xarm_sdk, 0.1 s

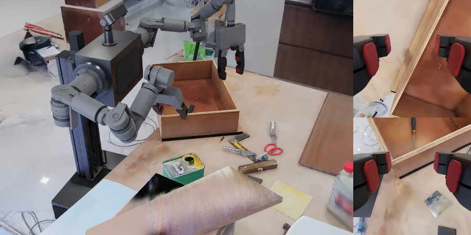R 292 48 192, 0 59 -80, 100 1 0, 106. L 478 532 203, 10 -8 -99, -65 -76 0, 106. Camera 867 -1475 1277, -28 78 -56, 94 34 0
right.set_servo_cartesian([292.2, 47.8, 192.4, 179.8, -36.5, 90.7])
right.set_gripper_position(850)
left.set_servo_cartesian([477.9, 531.5, 202.9, -179.8, -7.4, -40.6])
left.set_gripper_position(850)

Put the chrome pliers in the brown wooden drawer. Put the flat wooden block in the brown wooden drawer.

right.set_servo_cartesian([292.5, -23.9, 186.4, 180.0, -28.3, 90.6])
right.set_gripper_position(849)
left.set_servo_cartesian([509.7, 480.5, 203.1, -180.1, -9.7, -35.5])
left.set_gripper_position(849)
